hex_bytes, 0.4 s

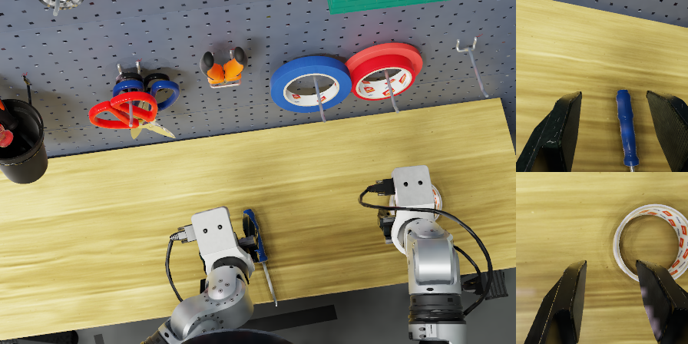R 210 993 230, -6 86 51, 99 0 11, 37. L -42 969 206, -4 66 75, 96 -19 21, 47. Camera 1060, 0 96 28, 100 0 0

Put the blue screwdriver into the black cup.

8047FF7FC8008008008D777984C82C8157007C97D2
